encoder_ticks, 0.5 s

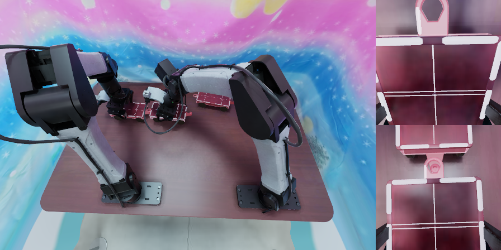R joints 45 124 92 -35 -19 -36, 317 159 46, 4 49 -87, 99 -10 -1, 74. L joints 16 111 75 -55 0 -70, 332 323 33, 0 0 -100, 100 -8 0, 74. Camera -47 30 575, 50 3 -87, 3 -100 -1
2555,3456,3094,1652,1837,1644,74,2230,3306,2901,1424,2051,1257,74

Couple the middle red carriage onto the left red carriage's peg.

2555,3478,3095,1652,1834,1645,62,2232,3305,2900,1429,2049,1256,62
